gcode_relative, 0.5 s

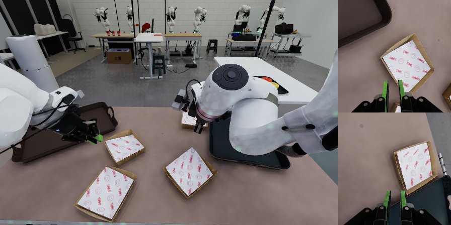R 512 -155 97, 56 -1 -83, 75 -40 52, 21. L 411 236 100, 35 -34 -87, 11 -91 40, 22. Camera 12 -30 493, 82 0 -57, 0 -100 0

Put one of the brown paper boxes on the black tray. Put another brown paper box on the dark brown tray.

T1 G91 G1 X14.9 Y8.9 Z-15.9 A-9.0 B-1.6 C6.2 S21.7
T2 G91 G1 X-13.6 Y-2.9 Z-16.3 A-8.9 B7.7 C13.0 S22.1
